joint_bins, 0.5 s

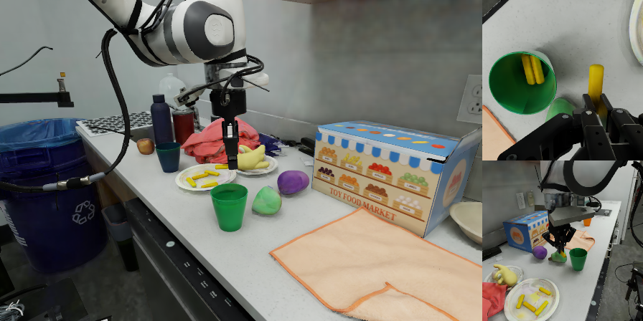R joints 8 3 3 -124 -3 128 53, 540 94 117, 2 -3 -100, 66 75 -1, 12. Camera 163 -340 351, 63 68 -37, 73 -69 -2

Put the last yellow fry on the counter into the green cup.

124 116 121 112 128 132 116 0
